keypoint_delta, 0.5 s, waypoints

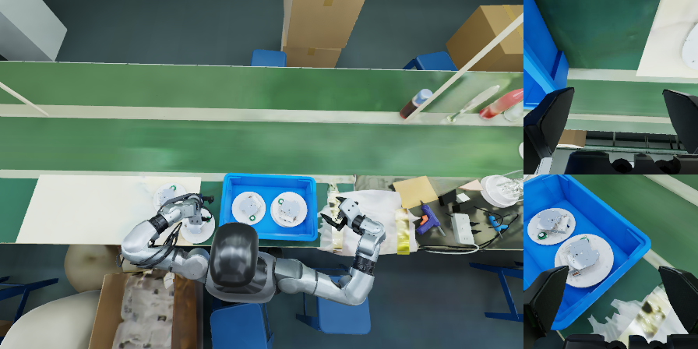R 269 813 161, -57 59 58, 72 2 69, 82. L -237 923 223, 3 88 47, -100 2 3, 81. Camera 1041, 2 94 33, 100 -2 0

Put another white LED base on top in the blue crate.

R500500500500500500499500500 L344535494477503473484508503
